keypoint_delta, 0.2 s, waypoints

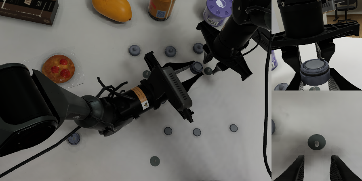R 261 663 357, -1 100 -1, 59 0 -81, 26. L 193 611 310, 84 5 53, 53 6 -85, 25. Camera 708, 10 92 39, 99 -10 0

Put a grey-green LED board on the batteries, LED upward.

R501504503505501497500501504 L500500501489498516510500482
